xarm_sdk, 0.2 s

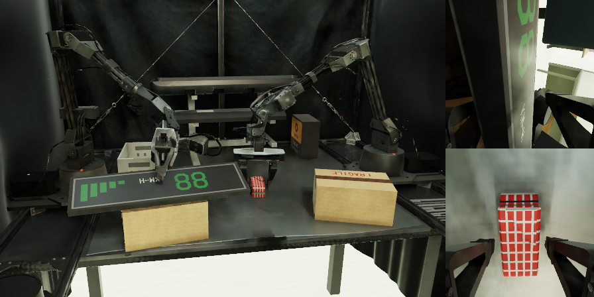R -42 -42 25, -1 0 -100, -18 -98 1, 54. L -245 244 128, -83 2 -56, -56 -6 83, 54. Camera -1068 220 459, 95 -14 -29, -15 -99 0
right.set_servo_cartesian([-41.5, -42.2, 24.7, 179.6, 0.8, -10.2])
right.set_gripper_position(839)
left.set_servo_cartesian([-244.7, 243.7, 127.6, 124.1, 3.7, -89.2])
left.set_gripper_position(842)

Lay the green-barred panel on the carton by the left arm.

right.set_servo_cartesian([-41.5, -42.1, 24.7, 179.6, 0.8, -10.2])
right.set_gripper_position(850)
left.set_servo_cartesian([-245.7, 242.7, 129.6, 123.8, 4.0, -89.0])
left.set_gripper_position(849)
